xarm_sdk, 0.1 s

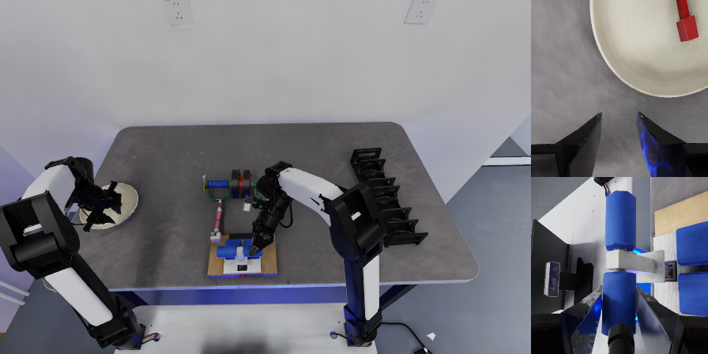R 181 -20 138, -61 50 -61, 71 1 -70, 28. L 324 426 88, 6 -6 -100, 98 -18 7, 32. Camera -126 -53 815, 64 -1 -76, -1 -100 0
right.set_servo_cartesian([181.4, -19.9, 137.5, -131.3, -21.3, 68.6])
right.set_gripper_position(269)
left.set_servo_cartesian([324.2, 426.4, 88.3, 176.1, 2.7, 79.5])
left.set_gripper_position(313)

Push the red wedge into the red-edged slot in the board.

right.set_servo_cartesian([181.3, -19.8, 137.4, -131.3, -21.3, 68.6])
right.set_gripper_position(0)
left.set_servo_cartesian([325.9, 443.5, 82.8, 177.8, 2.3, 87.1])
left.set_gripper_position(305)
